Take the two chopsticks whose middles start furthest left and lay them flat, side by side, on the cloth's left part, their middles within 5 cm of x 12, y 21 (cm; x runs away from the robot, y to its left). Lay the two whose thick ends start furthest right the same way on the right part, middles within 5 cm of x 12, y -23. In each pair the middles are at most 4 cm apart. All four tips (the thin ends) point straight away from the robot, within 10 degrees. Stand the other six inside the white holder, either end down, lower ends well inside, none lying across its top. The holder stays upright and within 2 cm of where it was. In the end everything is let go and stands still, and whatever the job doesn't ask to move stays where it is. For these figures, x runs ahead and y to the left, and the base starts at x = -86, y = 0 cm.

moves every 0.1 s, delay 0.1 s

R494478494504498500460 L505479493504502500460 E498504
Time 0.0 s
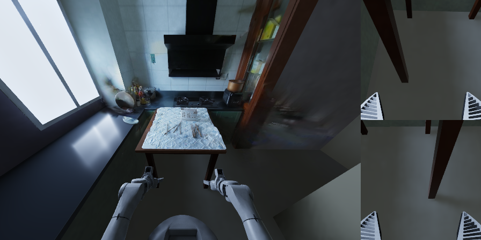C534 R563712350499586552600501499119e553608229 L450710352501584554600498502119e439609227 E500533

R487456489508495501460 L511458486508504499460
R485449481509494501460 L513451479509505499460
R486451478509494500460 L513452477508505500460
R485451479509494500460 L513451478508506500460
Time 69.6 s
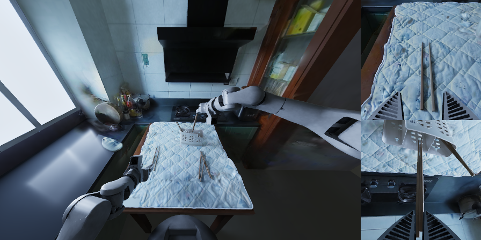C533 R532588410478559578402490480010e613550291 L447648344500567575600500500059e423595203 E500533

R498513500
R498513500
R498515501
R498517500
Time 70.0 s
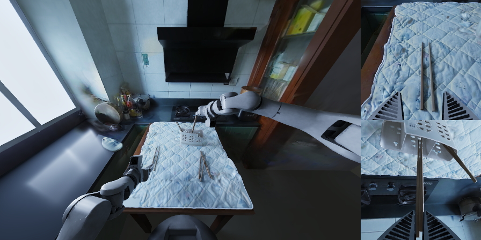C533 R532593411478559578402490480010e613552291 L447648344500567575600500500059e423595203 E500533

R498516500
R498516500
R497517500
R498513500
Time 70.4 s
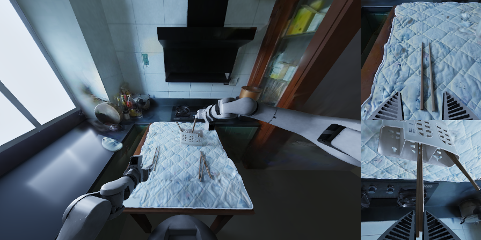C533 R531599411478559578402490480010e612554290 L447648344500567575600500500059e423595203 E500533

R498513500
R498514501
R498517500
R498517500
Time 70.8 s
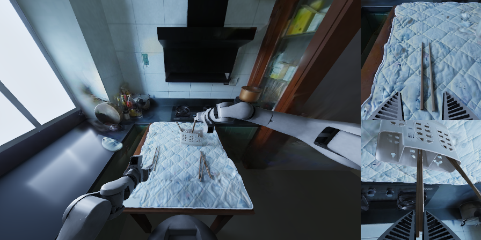C533 R530604411478559578402490480010e611557290 L447648344500567575600500500059e423595203 E500533

R498517500
R497517500
R498512500
R499506500500500500526
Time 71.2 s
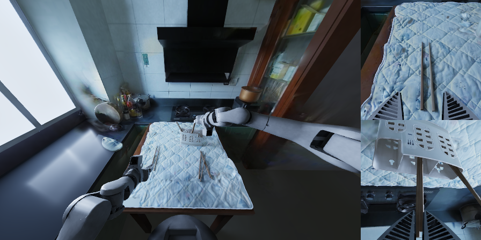C533 R530609412478559577402490480010e611559289 L447648344500567575600500500059e423595203 E500533

R499502500500500500526
R499502499500500500521
R500502499
R500502499
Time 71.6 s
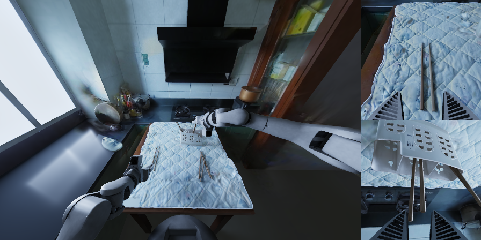C533 R529610412478559578402490480034e610559289 L447648344500567575600500500059e423595203 E500533

hold
hold
R505484484
R510467468
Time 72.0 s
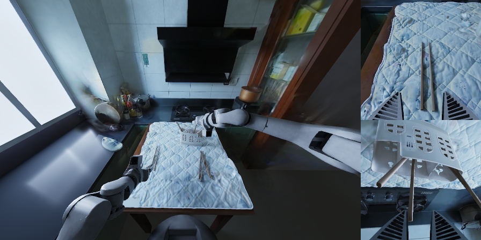C533 R529610410478560577402490480035e612559288 L447648344500567575600500500059e423595203 E500533

R515462461498505506500
R516466458497509512500
R512481476493521526500
R508497492489531538500e502519483
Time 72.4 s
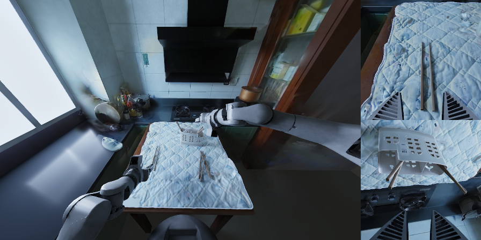C533 R533596395477559577404475491035e620555280 L447648344500567575600500500059e423595203 E500533

R504503500488534543500e494527489
R500510496486533543500
R500507497486533543500
R498504498487533544500
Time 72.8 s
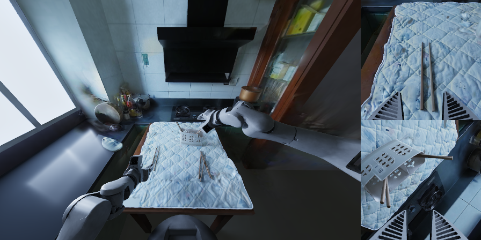C533 R535595395478559577442428539035e618563276 L447648344500567575600500500059e423595203 E500533

R497504497488533544500
R497505497487533543500
R496507496486533544500
R494506496487533544500
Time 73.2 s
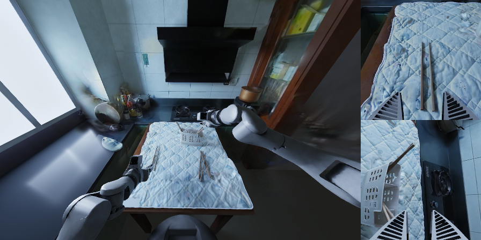C533 R536594395479559578518424562035e605577277 L447648344500567575600500500059e423595203 E500533

R493510495486532544500
R485516491485531547500
R487515492488521534500e394530477
R487518489490512521500e436513483
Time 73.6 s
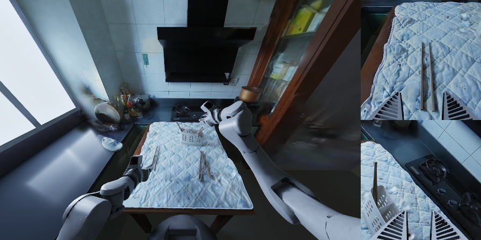C533 R538592397480557580573454550035e574596275 L447648344500567575600500500059e423595203 E500533

R486512492494503507500
R496502498497500501500
hold
hold
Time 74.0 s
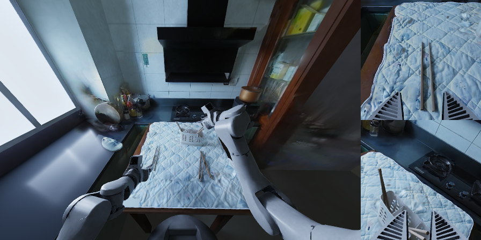C533 R534596394477558578581467548035e559599270 L447648344500567575600500500059e423595203 E500533

R500501500500500500500e500500499
R500503500e499501498
R499506500e498502496
R497509500e498503493
R496511500e498504491
R495513500501500499500e497504489
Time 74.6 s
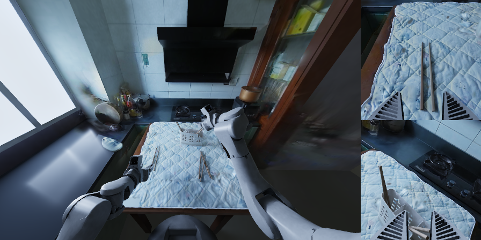C533 R534599394478558578581467548035e559600268 L447648344500567575600500500059e423595203 E500533

R493515500e496505487
R490517499e495506485
R489518498501500499500e495506482
R488520497502500500500e495507479
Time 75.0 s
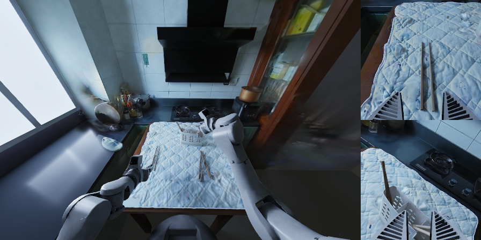C533 R531606394479557579582466546035e557602262 L447648344500567575600500500059e423595203 E500533

R487520496502500501500e495507477
R488519495502501502500e495506477
R486519494502502503500e494505476
R486519493502503503500e494505474
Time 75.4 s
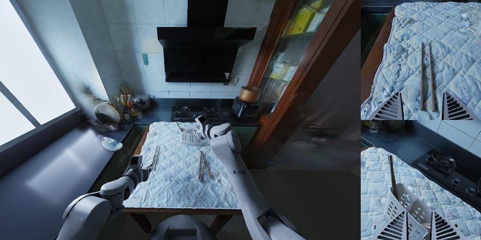C533 R527613393479555581583466544035e555604255 L447648344500567575600500500059e423595203 E500533

R485519491502503504500e494504473
R486518489502504505500e494503472
R488518487502506506500e493502471
R490518486501507506500e493501471
